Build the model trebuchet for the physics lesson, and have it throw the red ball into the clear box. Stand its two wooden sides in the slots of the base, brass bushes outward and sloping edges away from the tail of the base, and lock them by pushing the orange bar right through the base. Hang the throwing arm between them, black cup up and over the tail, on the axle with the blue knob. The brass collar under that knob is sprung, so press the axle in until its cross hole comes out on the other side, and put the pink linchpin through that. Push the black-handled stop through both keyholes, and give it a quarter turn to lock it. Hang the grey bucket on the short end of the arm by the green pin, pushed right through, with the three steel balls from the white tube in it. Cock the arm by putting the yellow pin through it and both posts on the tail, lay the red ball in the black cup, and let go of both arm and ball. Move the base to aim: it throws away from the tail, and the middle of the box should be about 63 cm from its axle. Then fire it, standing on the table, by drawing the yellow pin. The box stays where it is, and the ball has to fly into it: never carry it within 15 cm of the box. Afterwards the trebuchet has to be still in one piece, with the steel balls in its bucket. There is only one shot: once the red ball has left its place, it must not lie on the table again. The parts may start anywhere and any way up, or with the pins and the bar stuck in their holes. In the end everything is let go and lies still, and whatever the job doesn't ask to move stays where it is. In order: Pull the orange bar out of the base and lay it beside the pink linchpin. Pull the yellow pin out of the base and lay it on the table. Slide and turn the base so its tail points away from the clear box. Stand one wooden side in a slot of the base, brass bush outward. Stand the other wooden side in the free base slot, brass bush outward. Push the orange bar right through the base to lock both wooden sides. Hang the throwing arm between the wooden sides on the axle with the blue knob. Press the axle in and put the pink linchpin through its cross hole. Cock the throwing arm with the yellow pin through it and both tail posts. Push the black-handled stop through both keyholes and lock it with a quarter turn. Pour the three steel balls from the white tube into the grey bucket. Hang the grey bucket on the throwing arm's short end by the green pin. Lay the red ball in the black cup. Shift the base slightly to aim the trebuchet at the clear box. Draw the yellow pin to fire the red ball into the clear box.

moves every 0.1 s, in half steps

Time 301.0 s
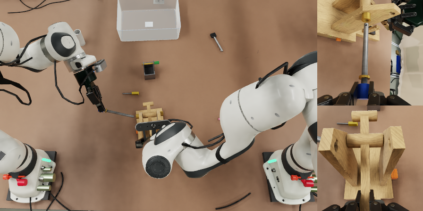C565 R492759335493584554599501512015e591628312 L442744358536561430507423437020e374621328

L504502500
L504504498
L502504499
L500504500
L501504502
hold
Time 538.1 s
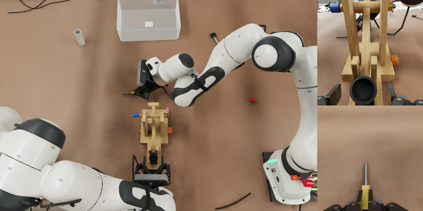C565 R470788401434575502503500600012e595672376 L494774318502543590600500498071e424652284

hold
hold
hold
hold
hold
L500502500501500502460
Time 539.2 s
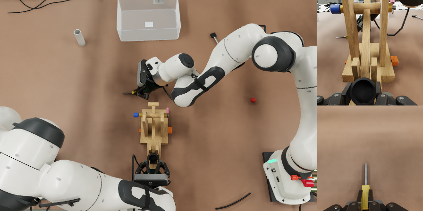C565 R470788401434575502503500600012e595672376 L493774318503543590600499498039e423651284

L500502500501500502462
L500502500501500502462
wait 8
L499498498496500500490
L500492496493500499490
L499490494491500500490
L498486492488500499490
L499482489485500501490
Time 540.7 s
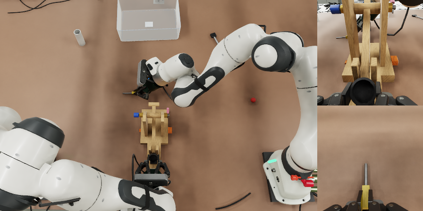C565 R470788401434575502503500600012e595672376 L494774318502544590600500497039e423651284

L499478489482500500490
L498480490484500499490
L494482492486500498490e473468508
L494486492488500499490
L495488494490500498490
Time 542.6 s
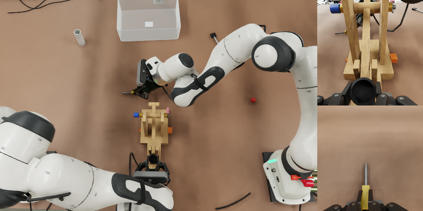C565 R469787401434575502503500600012e596671376 L493771317503551586600500497039e419646286

R534436482497498484490
R557420475494496474490
R590404460491496462490
R614396451489496454490
R640400441489496448490
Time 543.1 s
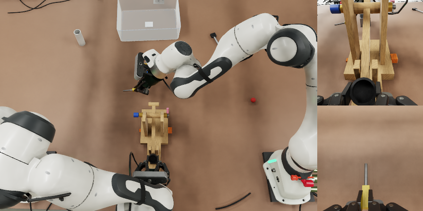C565 R474772397443582497501505600012e602659373 L493771317503550586600500497039e419646286

R622432449491496458490
R631440445491496458490
R628460444489496459490
R631468441488496459490
R630472443488496461490
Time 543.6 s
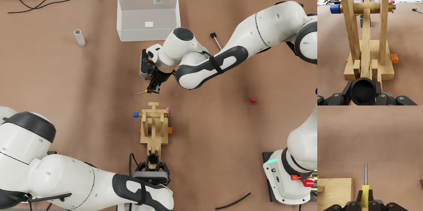C565 R490762389462592489501513599012e612645366 L493771317503550587600500497039e420646286

R628480440487496464490
R628488438486496465490
R627492436485496467490
R601494452488496475490
R598496450487498477490
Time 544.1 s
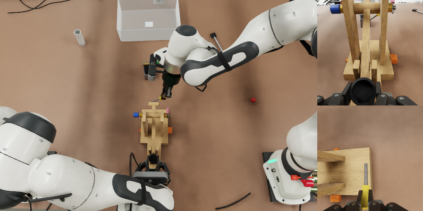C565 R505760379477595478504523597012e618638362 L493771317503550587600499497039e420646286

R598496441484498479490
R604496429479498479490
R587496446485498483490
R585496440484498485490
R582496430481500487490
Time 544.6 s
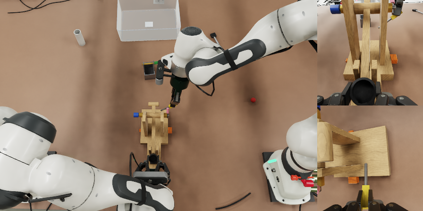C565 R515759369483593466507535593012e622636360 L493771317503550587600499497039e420646286

R585496418476500487490
R579500410472502493490
R572504404470504497490
R562504411471504500490
R544510406468504508490
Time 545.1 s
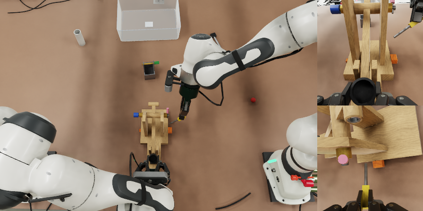C565 R524760354482586451512551585012e629635360 L493771317503550587600499497039e420646286

R525516402467506515490
R513516414470506516490
R499516412469508523490
R489512417469510528490
R491508429474508525490
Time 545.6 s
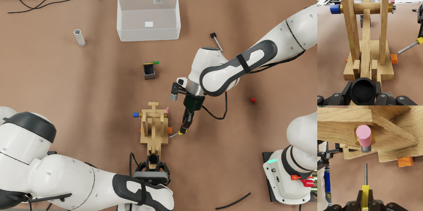C565 R524763339471574439510566575012e635642368 L493771317503550587600499497039e420646286

R486506438476508524490
R482504449480506523490
R480502457483506519490
R486500465487504515490
R486500469491502513490
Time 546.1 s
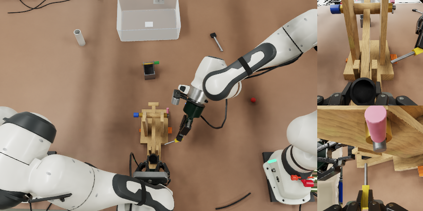C565 R520764333461564433507574567012e639652376 L493771317503550587600499497039e420646286

R488498475494500510490
R489500476495500509490
R488500479495500509490e503526516
R493502481497500508490
R493504486498498505490
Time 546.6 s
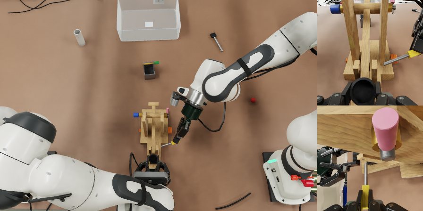C565 R516764330456559432505577564012e640657379 L493771317503550587600499497039e420646286

R492506488
R495506489
R497504493
R500502496
R503502496
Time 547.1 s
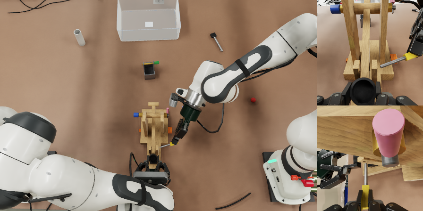C565 R515765329456558431504578563012e638659380 L493771317503550587600499497039e420646286

R505502496
R505502496
R505502496
R505502496
R505502497
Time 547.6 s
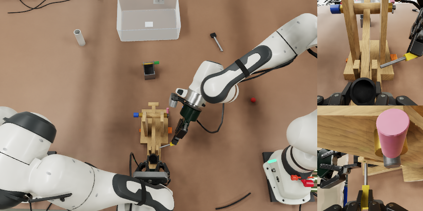C565 R515765329456558431503577563012e638659380 L493771317503550587600500497039e420646286

R505500497
R505500497
R505500497
R504500498
hold
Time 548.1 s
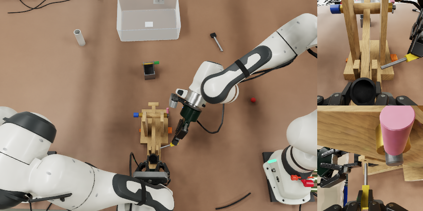C565 R515765328456558431502577563012e638659380 L493771317503550587600500497039e420646286

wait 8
R498500501
R496500502
R492500502
R490500502
R487500501
R486500502
R483500501
R481500502
R481500502
R482500504
R484500503
R486502504
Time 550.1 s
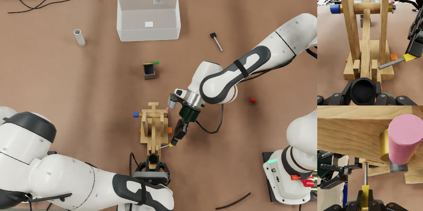C565 R514765328456558431502577564012e637659380 L493771317503550587600500497039e420646286

R488502503
R488502503
R490502502
R492502502
R494502501
hold
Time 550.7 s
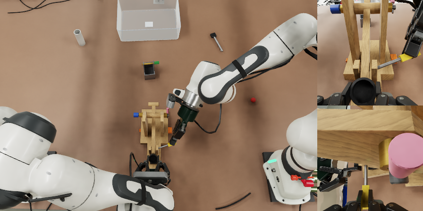C565 R513765329457558431502577564012e636659380 L493771317503550587600499497039e420646286

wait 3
R498498501
R496496502
R495498504
R495500509
R495498509
R495496509
R494496507500504504490
R495494503499506507490
R496500500500514513490
R496506495500522520490
R496508491499530527490
R494508487499534531490
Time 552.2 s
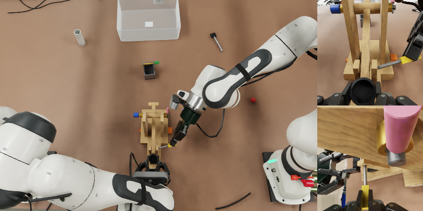C565 R513766328448556436504576564012e639663382 L493771317503550587600499497039e420646286

R491510486497534532490
R491508486497532532490
R491506491499522525490
R489504492498520523490
R491504491499520522490
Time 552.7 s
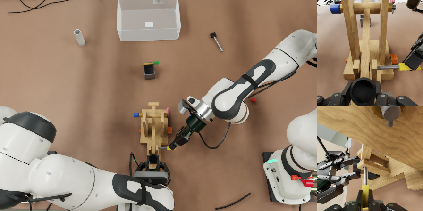C565 R512768325433549444504577563012e646676386 L493771317503550587600499497039e420646286

R491502495501514517490
R491498500501508511490
R493496503501500506490
R494494505
R494494505504496503490
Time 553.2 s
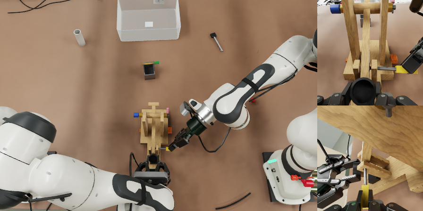C565 R510769324428545448504578562012e647683387 L493771317503550587600499497039e420646286

R494494505
R494494507
R496494506
R496494506
R496494506
R498494505
R498494505
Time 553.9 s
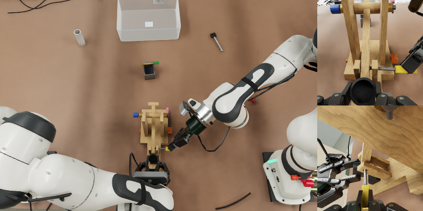C565 R510769324428545447502578563012e646682387 L493771317503550587600500497039e420646286

R497494504
R497494504
R497494504
R498496501
hold
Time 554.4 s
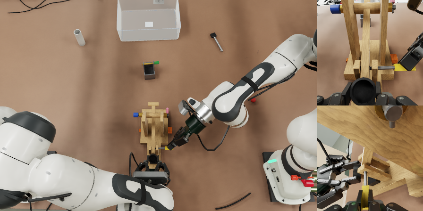C565 R510768325428545447502577564012e646682387 L493771317503550587600500497039e420646286

hold
R505502496
R505502496
R505502496
R498502496497506504490 L503498501
R492502497498510505490
R488500497498510505490
R484500499498508505490
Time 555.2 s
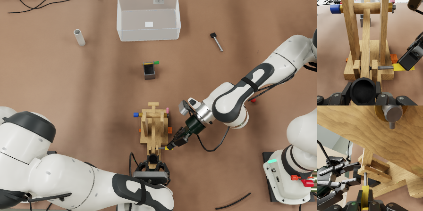C565 R509768325427545448502577564012e646683387 L493771317503550587600499497039e420646286

R482502500499504507490
R480502500498500510490
R480504500501504511490
R479504499499508512490
R481502498499510507490
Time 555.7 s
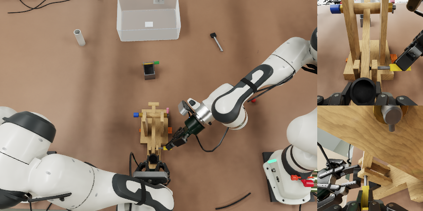C565 R508768325425543449501578563012e646686388 L493771317503550586600499497039e420646286

R481500498499512503490 Le493498490
R486500498500508496490 Le492498488
R488498499500506491490
R491498500499498489490 L496500500
R492498502499492489490 L496502500
